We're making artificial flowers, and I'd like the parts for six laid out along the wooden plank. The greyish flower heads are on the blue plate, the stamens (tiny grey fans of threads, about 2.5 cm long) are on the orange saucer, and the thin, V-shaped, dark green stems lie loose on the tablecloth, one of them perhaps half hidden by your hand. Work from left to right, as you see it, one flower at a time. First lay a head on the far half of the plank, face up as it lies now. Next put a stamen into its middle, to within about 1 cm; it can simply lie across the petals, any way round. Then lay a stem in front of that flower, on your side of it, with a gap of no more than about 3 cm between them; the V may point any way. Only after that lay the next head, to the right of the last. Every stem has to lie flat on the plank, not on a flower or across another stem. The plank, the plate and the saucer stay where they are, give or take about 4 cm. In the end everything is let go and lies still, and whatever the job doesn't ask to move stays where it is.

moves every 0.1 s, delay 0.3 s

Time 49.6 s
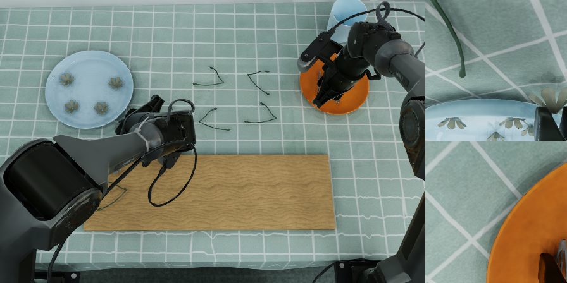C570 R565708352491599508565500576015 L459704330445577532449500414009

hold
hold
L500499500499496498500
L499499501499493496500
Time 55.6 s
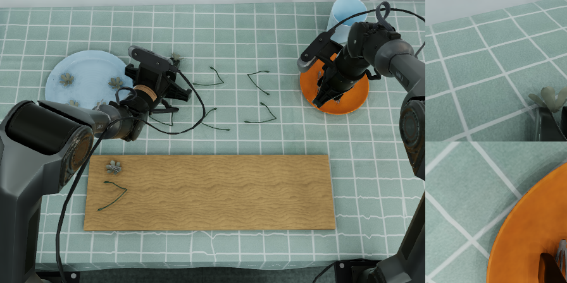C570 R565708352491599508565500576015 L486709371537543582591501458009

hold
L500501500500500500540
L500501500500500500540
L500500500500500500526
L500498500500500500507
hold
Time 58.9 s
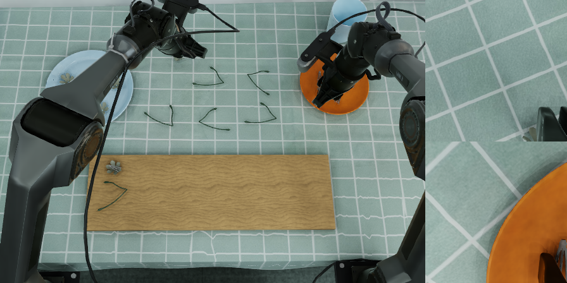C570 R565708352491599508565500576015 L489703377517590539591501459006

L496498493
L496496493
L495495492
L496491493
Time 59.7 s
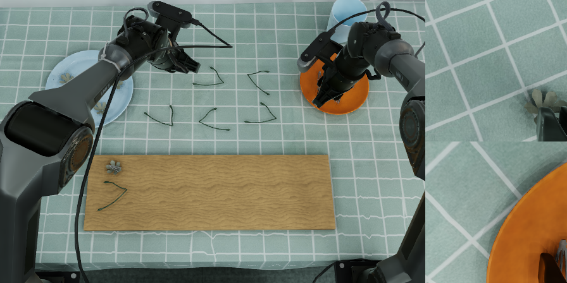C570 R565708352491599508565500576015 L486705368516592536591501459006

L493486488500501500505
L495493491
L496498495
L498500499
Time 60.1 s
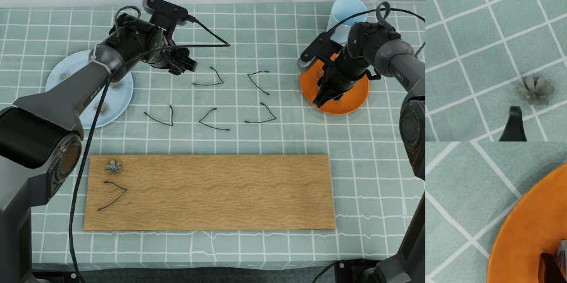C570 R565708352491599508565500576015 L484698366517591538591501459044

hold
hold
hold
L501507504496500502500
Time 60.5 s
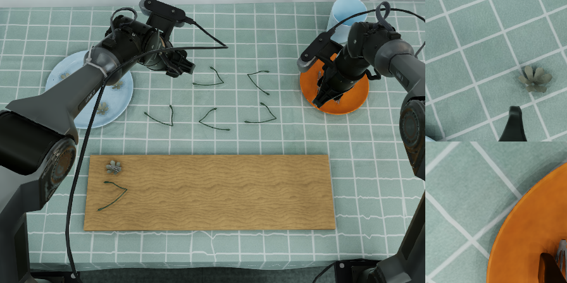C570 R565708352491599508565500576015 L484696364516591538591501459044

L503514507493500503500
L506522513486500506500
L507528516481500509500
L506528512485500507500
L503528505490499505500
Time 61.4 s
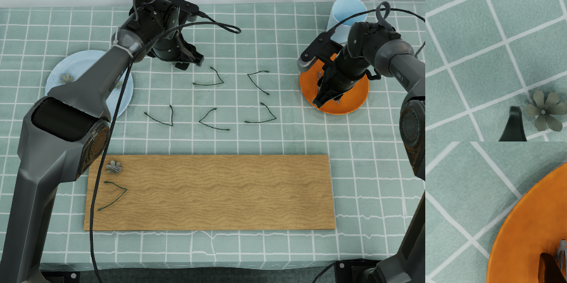C570 R565708352491599508565500576015 L486706369508598520591501458044

L501502504
L501502504
L501502503
L500503502
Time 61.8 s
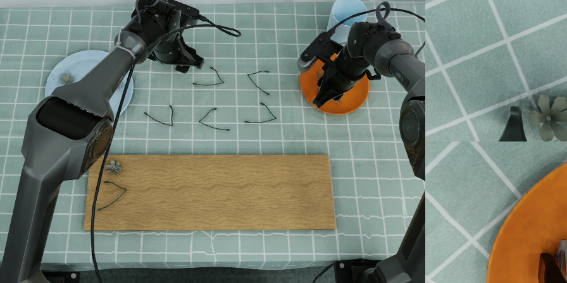C570 R565708352491599508565500576015 L486709369507598518591501458044

L500502502
L500501502
hold
hold
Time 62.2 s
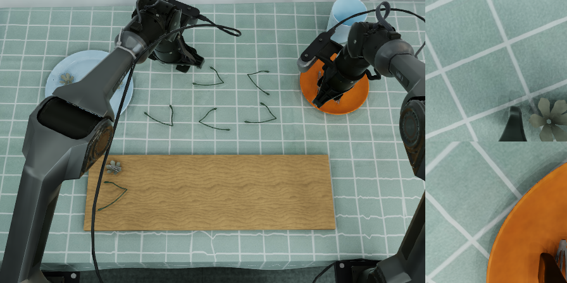C570 R565708352491599508565500576015 L486710369507598518591501458044

hold
L500500501500500499478
L500500501500500499478
L501500500500501500488
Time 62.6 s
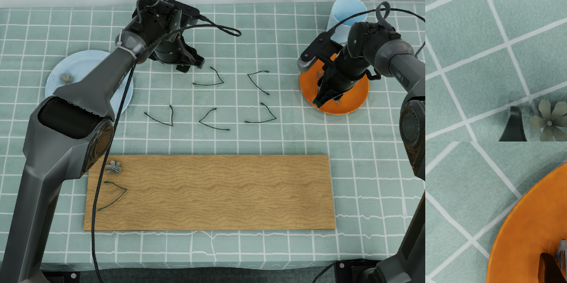C570 R565708352491599508565500576015 L486710370507598518591501458044

L501500500500501500488
L501500500500501500489
hold
hold
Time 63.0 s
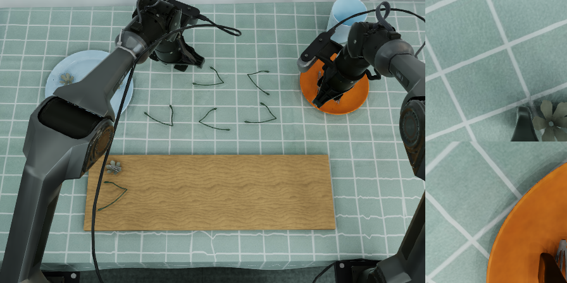C570 R565708352491599508565500576015 L486710370507598518591501458034

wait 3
L500495499
L500490499
L499479496
L499470493
L499466481502501499490
L499466472504502497490
L500477461507504496490
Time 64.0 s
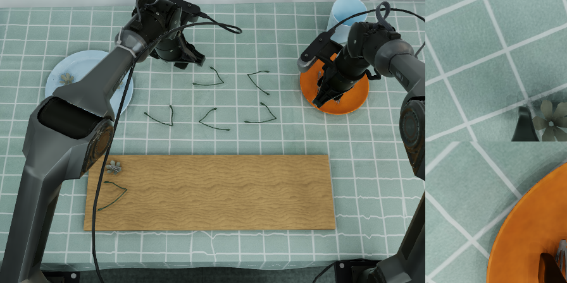C570 R565708352491599508565500576015 L487707370508598519591501458033

L502487457509505495490
L501495454510505494490
L500498455510505494490
L499498456510505494490
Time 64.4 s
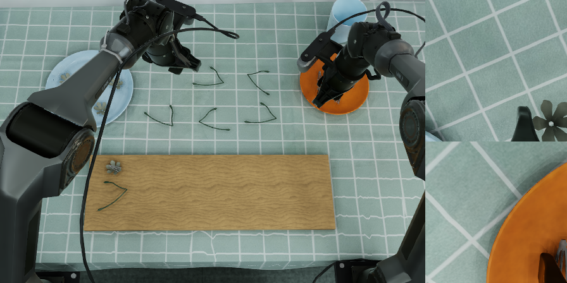C570 R565708352491599508565500576015 L485698361510597522590501456033

L498497456510505494490
L496497456510505493490
L495498456510505493490
L493498456510505493490
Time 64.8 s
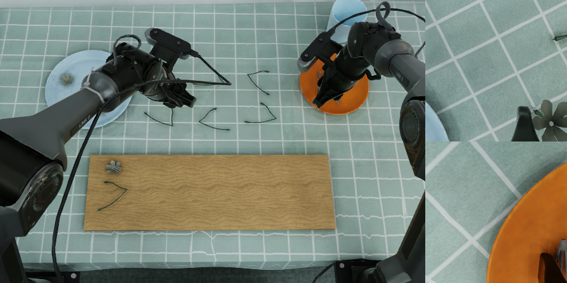C570 R565708352491599508565500576015 L485697345517594531587501451033

L492498456510506493490
L491502457510506493490
L490506458510505493490
L489511460509505493490
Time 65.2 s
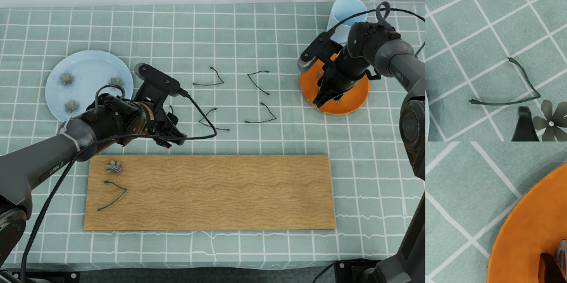C570 R565708352491599508565500576015 L483697332524589538585500447033

L489514463509504493490
L492515472507503494490
L495514481505503495490
L499511490503502497490
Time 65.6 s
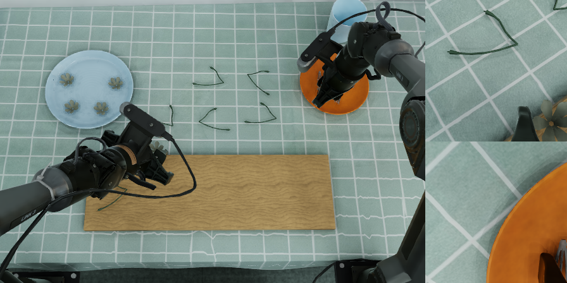C570 R565708352491599508565500576015 L479700316533582546581501442033

L501512494
L501511496
L500509496
L499507496
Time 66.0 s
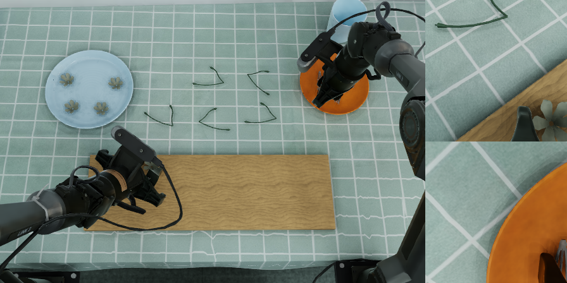C570 R565708352491599508565500576015 L477704310537578550580501440033

L499505496
L499504495
L498503495
L498503495
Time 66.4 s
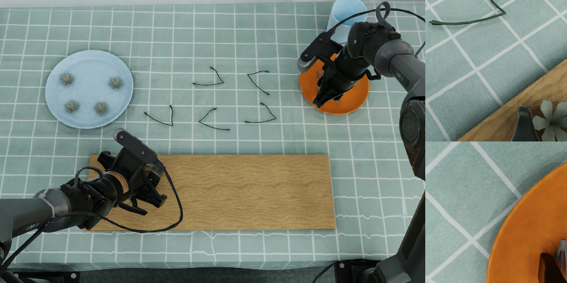C570 R565708352491599508565500576015 L478706310538578550580501439033

L498503496
L499502497
L500502498
L500501498
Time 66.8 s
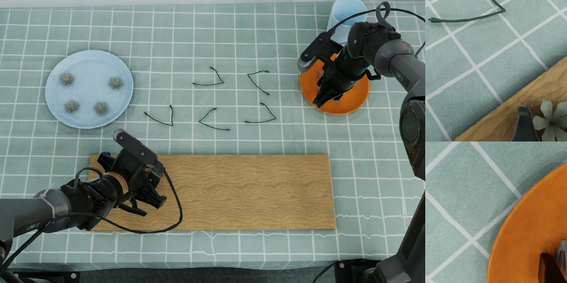C570 R565708352491599508565500576015 L477706310538578550579501439033

hold
hold
hold
hold
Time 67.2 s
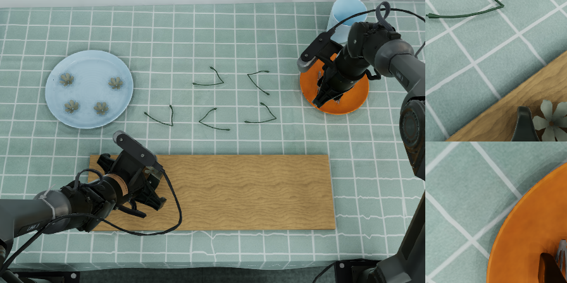C570 R565708352491599508565500576015 L477707309538578550579501439033

R500501500500499501485 L500500500500500500514
R500501500500499501485 L500500500500500500511
R500501500500499500495 L500495500499500501506
R499501500500500500495 L500491500498500502500
R500501500500500500495 L500482500495500505500
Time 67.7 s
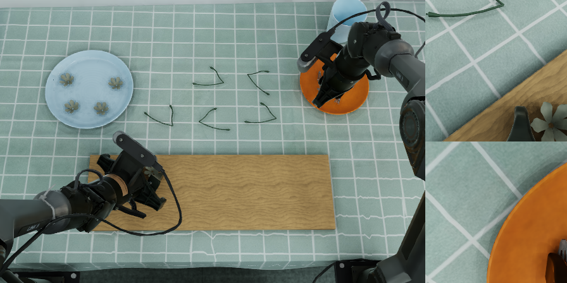C570 R565708352491599508565500576005 L477707309538578550579500439040

L500474501492500507500
R501495499 L500474502489500509500
R501490499 L499478504488500510500
R497480496 L494484514487496511500
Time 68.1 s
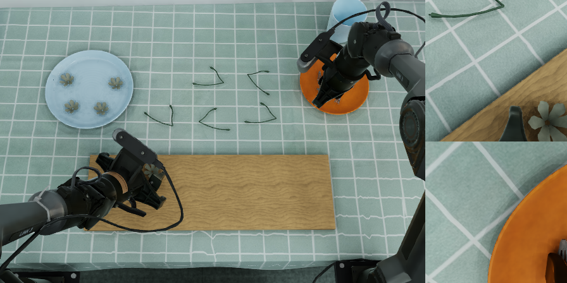C570 R565708352490599508565500576005 L477705309536580548580500440043

R494469494501498500495 L490488523486493511500
R477463486501495500495 L486492529486491511500
R461462479501491500495 L483495530486490510500
R441472471501488499495 L480495528487486508500
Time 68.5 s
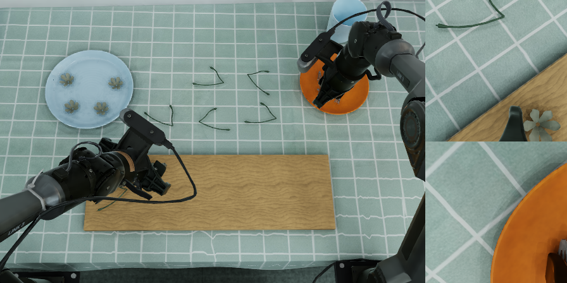C570 R565706351490599508564500576005 L478697312527589537581500441043

R431480467500486499495 L478495528487483507500
R425486466501485499495 L475496527487478505500
R425489466501485499495 L473496526486474504500
R425490466501485499495 L470497525486469503500
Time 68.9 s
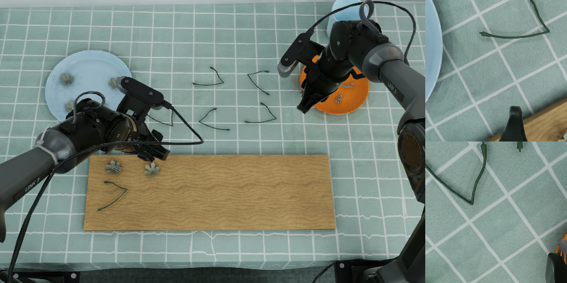C570 R550697343489599507556501583005 L473695322515595526588499452043

R425490467502485500495 L468498524487465502500
R424489469502485500495 L465501523488460501500
R424491470502485500495 L463502523488457501500
R424492469502485500495 L464504520489458501500
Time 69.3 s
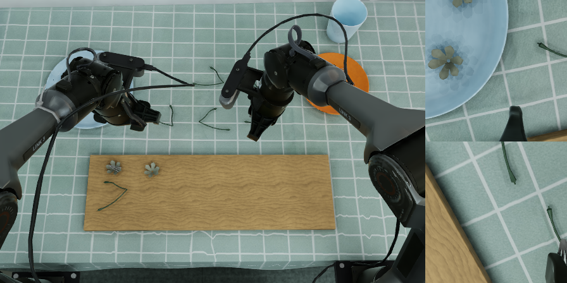C570 R524696330488599503539502592005 L465694331506599515598497481043

R424492469502485500495 L467504518491461501500
R431491473502487500495 L476503511494472501500
R439491476502488500495 L484501506496481501500
R460492485501492500495 L491499502497491500500
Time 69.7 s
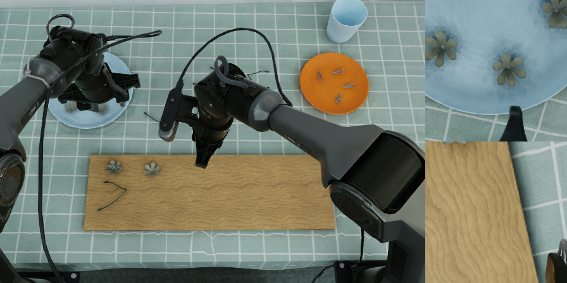C570 R498695317487599502521501598005 L454696339501600506596498527043

R477493493501496499495 L495498500498496500500
R491494500 L496498500
R496494503 L497498499
R499493504 L497498499
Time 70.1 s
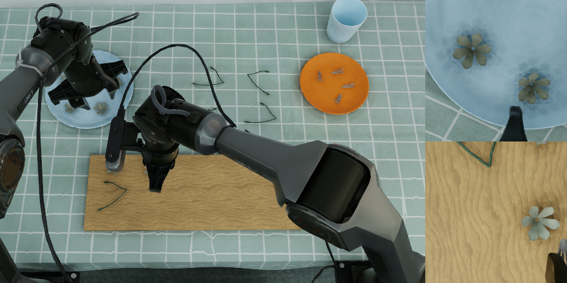C570 R480694308486599500507501600005 L450697342499600503589499546043

R499493505 L497498499
R500493505 L497498500
R500493505 L499499500
R500494504
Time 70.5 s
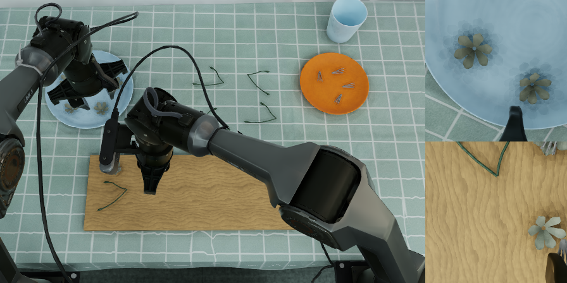C570 R478694307487599499506502600005 L449697342499600502588500547043

R500496503
R500497501
R500498501
R500498501
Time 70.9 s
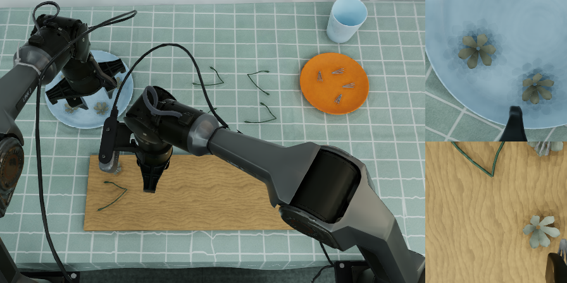C570 R478693308487599500506501600005 L449697342499600501588500547043

R500498500
R500498500
R500498500
hold
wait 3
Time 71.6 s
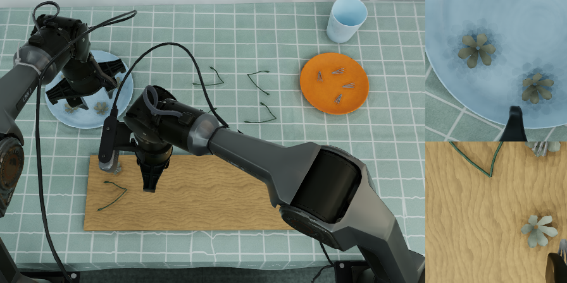C570 R478693308487599500507500600005 L449697341499600501588500547043

hold
R500506500
R499511500
R499518499
R499525499
R498527500
R498526499
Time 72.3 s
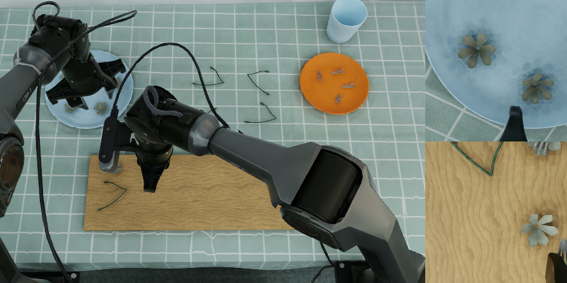C570 R478693308487599500507500600005 L449697341499600501588500547043

R498520499
R498515499
R498512499
R499510498
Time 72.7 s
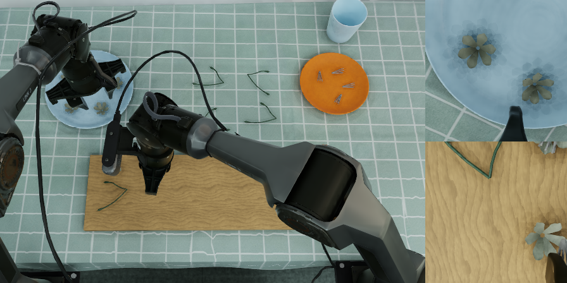C570 R478699308487599501507500600005 L449697341499600501588500547043

R499509498
R499509498
R499509498
R499507498
